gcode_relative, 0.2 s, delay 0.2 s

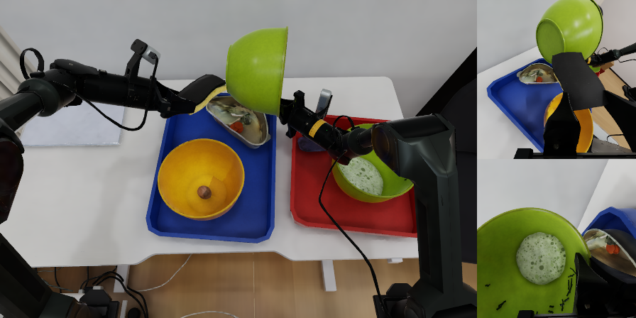R 522 -90 167, 73 66 -16, -24 2 -97, 6. L 421 129 305, 22 -79 -57, -73 -52 44, 55. Camera 7 17 849, 45 -1 -89, -1 -100 0

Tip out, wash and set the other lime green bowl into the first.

T1 G91 G1 X0.9 Y0.7 Z1.4 A0.2 B-0.3 C-0.1 S0.0
T2 G91 G1 X-0.6 Y-0.1 Z-0.3 A0.0 B0.1 C0.2 S17.9
